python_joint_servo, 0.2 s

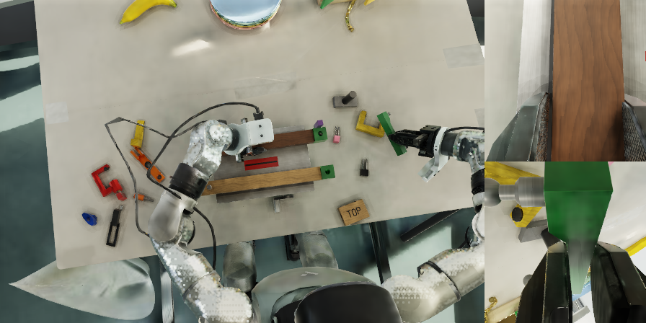R joints -80 -80 95 39 -88 -37 -60, 319 -269 96, 38 60 -70, -34 80 50, 11. L joints -70 44 -58 24 -33 22 -61, 333 38 79, 3 -65 -76, -100 -4 0, 30. Camera 176 101 833, 16 -2 -99, -10 -99 0
right.servo_j([-1.402, -1.391, 1.661, 0.683, -1.535, -0.651, -1.052])
right.gripper.move(0.011)
left.servo_j([-1.226, 0.775, -1.012, 0.425, -0.568, 0.378, -1.068])
left.gripper.move(0.030)

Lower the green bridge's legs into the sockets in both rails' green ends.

right.servo_j([-1.407, -1.417, 1.619, 0.610, -1.378, -0.776, -1.059])
right.gripper.move(0.000)
left.gripper.move(0.000)
